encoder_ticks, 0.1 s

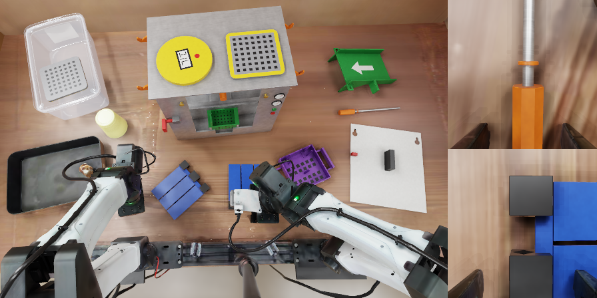R joints 48 76 27 -22 -16 -39, 129 -42 26, 1 42 -91, 100 -2 0, 53. L joints 1 77 28 -44 -19 -100, 150 308 15, -7 30 -95, 98 21 -1, 44. Camera 64 30 783, 30 0 -96, -2 -100 -1
2593,2907,2358,1795,1867,1604,53,2055,2924,2362,1549,1836,908,44

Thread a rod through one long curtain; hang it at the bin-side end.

2593,2907,2358,1795,1867,1604,13,2055,2924,2362,1549,1836,908,0
